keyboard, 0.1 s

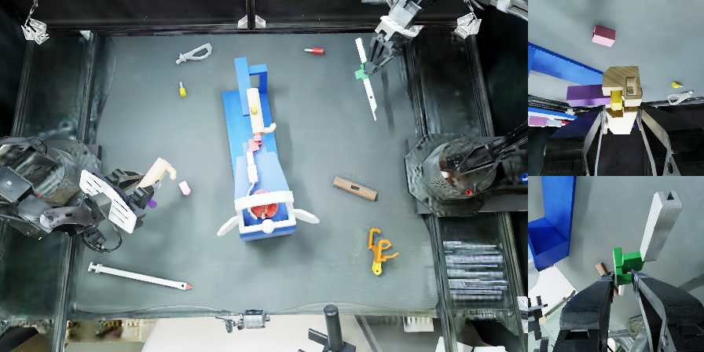R 242 673 419, -46 76 -46, 63 64 44, 15. L -233 689 165, 48 74 47, -78 11 62, 25. Camera 812, 1 97 25, 100 -1 0

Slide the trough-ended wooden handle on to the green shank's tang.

R> a17 r18 i2 q2 j5 x15 L> d14 r16 w10 i2 l3 x25
